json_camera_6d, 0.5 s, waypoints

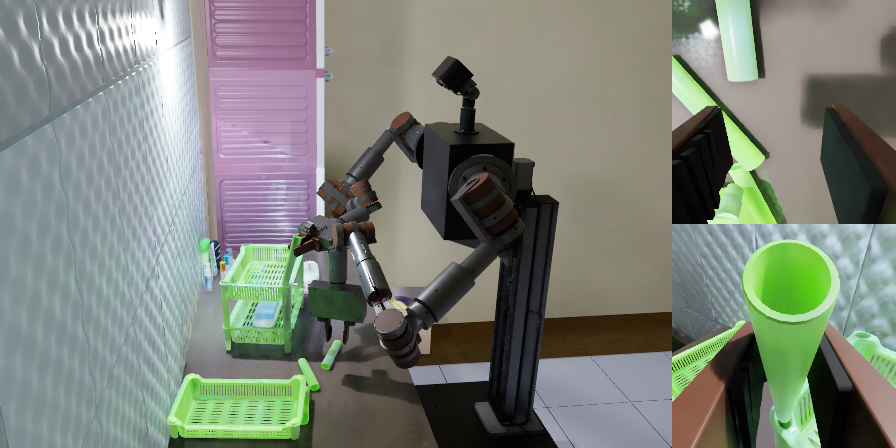R -108 68 1718, -76 39 -51, -63 -28 72, 18. L 4 294 1667, 0 94 34, 96 10 -25, 37. Camera 958, 0 -94 -34
{"right": {"position": [-0.108, 0.068, 1.718], "rotation": [-0.139, -0.876, -0.461, -0.631, -0.280, 0.723], "gripper": 0.018}, "left": {"position": [0.004, 0.294, 1.667], "rotation": [0.268, -0.329, 0.906, 0.963, 0.096, -0.251], "gripper": 0.037}}

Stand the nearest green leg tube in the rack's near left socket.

{"right": {"position": [-0.114, 0.072, 1.713], "rotation": [-0.253, -0.812, -0.526, -0.632, -0.273, 0.726], "gripper": 0.000}, "left": {"position": [0.004, 0.294, 1.667], "rotation": [0.269, -0.329, 0.905, 0.963, 0.096, -0.251], "gripper": 0.037}}
